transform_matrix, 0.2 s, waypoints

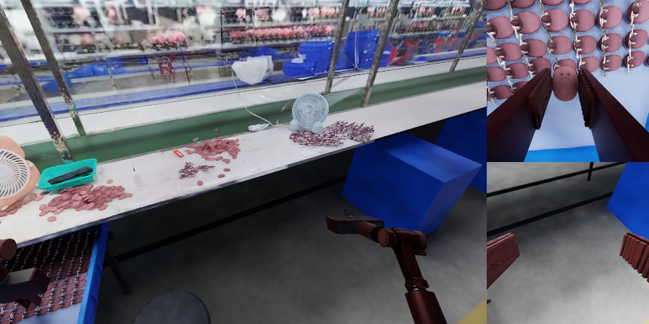R 698 -387 -28, 79 1 -62, 1 -100 0, 92. L 433 705 -142, 8 1 -100, 25 -97 1, 23. Base. Camera 54 0 680, 83 0 -56, 0 -100 0
right matrix: 0.617 0.010 0.787 0.698 0.006 -1.000 0.008 -0.387 0.787 0.000 -0.617 -0.028; gripper: 0.092
left matrix: 0.965 0.249 0.078 0.433 0.249 -0.968 0.011 0.705 0.078 0.009 -0.997 -0.142; gripper: 0.023
base: 0.000 0.000 0.000

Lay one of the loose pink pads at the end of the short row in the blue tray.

left matrix: 0.974 0.217 0.069 0.398 0.216 -0.976 0.017 0.720 0.071 -0.002 -0.997 -0.171; gripper: 0.017
base: 0.000 0.000 0.003
